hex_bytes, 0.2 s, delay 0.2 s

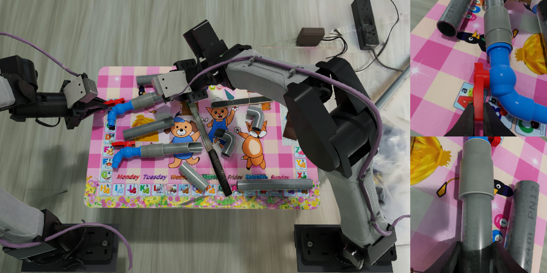R -87 692 317, -69 72 0, -35 -33 88, 27. L -260 689 277, 74 62 25, 36 -5 -93, 7. Camera 715, 0 96 27, 100 0 0

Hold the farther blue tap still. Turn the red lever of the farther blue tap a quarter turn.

800800800800800800BE783F8097E97F36247F9F95
